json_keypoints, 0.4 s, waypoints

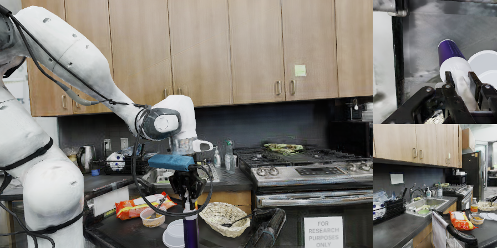R 299 -176 183, 0 0 -100, 0 100 0, 26. Camera -174 -537 459, 81 59 -3, 59 -81 -7
{"arm": {"points": [298.5, -175.8, 303.2, 299.0, -199.1, 183.2, 299.0, -152.7, 183.2]}}

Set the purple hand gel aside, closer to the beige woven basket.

{"arm": {"points": [298.7, -176.2, 296.5, 298.8, -185.7, 176.4, 298.8, -165.5, 176.5]}}
